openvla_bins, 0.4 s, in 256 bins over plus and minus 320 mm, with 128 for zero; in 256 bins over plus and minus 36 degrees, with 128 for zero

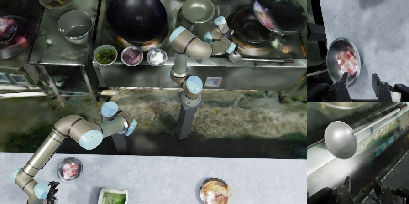R 603 -372 2154, 47 62 63, 71 15 -68, 45. L -599 528 1748, 18 -14 97, -24 95 18, 45. Camera 1920, 0 -46 -89

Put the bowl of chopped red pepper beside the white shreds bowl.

128 128 128 128 128 128 132 129 129 128 128 128 126 132
